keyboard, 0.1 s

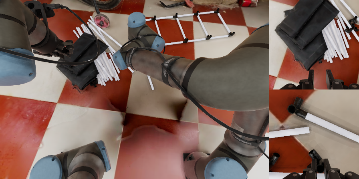R 3 703 501, 0 100 -1, 64 -1 -77, 15. L -273 427 343, -1 94 33, 99 -4 14, 23. Camera 760, 0 91 41, 100 0 0

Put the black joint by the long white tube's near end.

R> d6 r5 s14 x15 L> d15 f20 w10 k2 q2
